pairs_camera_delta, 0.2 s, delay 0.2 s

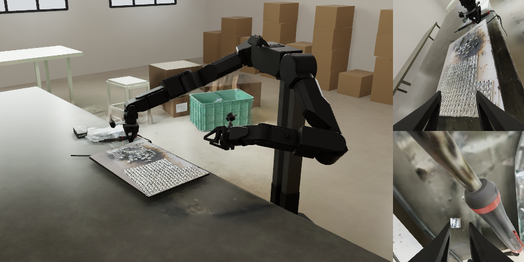R -331 44 2144, -6 94 33, -32 -33 89, 23. L 52 36 1717, -86 11 50, 50 40 77, 46. Camera 803, 0 -94 -34

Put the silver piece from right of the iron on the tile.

R: position x=+1 y=+8 z=+1 rotation rx=-1.1 ry=+3.4 rz=+0.9 | L: grip=-1
